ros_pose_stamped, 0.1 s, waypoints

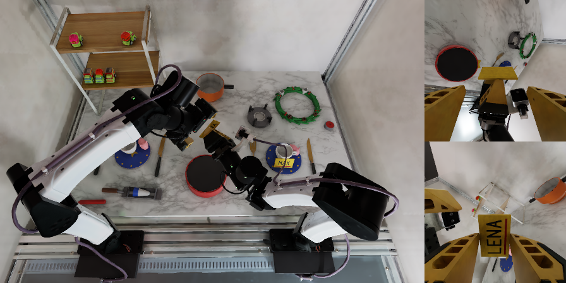R 282 -17 234, 86 50 10, 36 -44 -82, 43. L 269 16 278, 36 -45 -82, 51 -64 57, 88. Camera -109 -6 850, 50 -1 -86, -1 -100 1
right_pose: {position: {x: 0.2819, y: -0.0168, z: 0.2343}, orientation: {x: -0.652, y: 0.149, z: -0.544, w: 0.507}}
right_gripper: {position: 0.0428}
left_pose: {position: {x: 0.2692, y: 0.0158, z: 0.2779}, orientation: {x: 0.901, y: 0.313, z: 0.100, w: 0.284}}
left_gripper: {position: 0.0882}

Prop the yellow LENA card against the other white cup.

right_pose: {position: {x: 0.2811, y: -0.0164, z: 0.2340}, orientation: {x: -0.656, y: 0.145, z: -0.543, w: 0.505}}
right_gripper: {position: 0.0365}
left_pose: {position: {x: 0.2841, y: 0.0007, z: 0.2529}, orientation: {x: 0.901, y: 0.314, z: 0.097, w: 0.284}}
left_gripper: {position: 0.0893}
